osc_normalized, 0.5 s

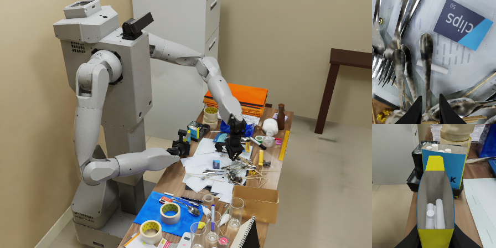R 320 114 39, 0 96 -29, 100 0 0, 25. L 605 45 63, -5 -5 -100, -64 77 -1, 19. Camera 890 -1451 1310, -28 78 -56, 94 34 0

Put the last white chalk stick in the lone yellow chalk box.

[0.000, 0.000, 0.000, 0.000, 0.000, 0.000, 0.51, -0.034, -0.062, -0.140, -0.002, 0.001, 0.007, 0.57]
